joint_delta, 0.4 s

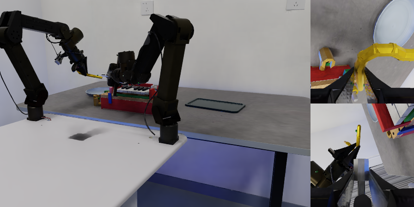R joints 66 78 26 45 6 104, 193 55 177, 51 85 -15, -31 1 -95, 20. L joints -6 67 57 -48 3 -114, 297 261 165, 51 -11 -85, 83 32 45, 13. Camera -817 -631 371, 88 40 -26, 41 -91 -1

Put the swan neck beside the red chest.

R500500500500500500489 L454467486526461645487
